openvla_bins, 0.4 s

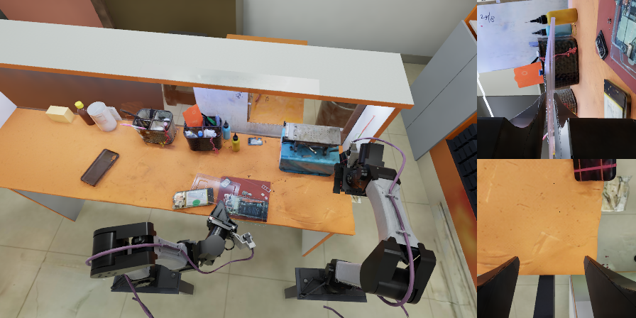R 374 111 887, 6 12 99, 99 11 -7, 65. L -58 162 879, 40 -68 61, -10 63 77, 7. Camera 955, -1 -51 -86

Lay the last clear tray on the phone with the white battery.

128 128 128 128 128 128 188 97 132 146 120 108 102 3
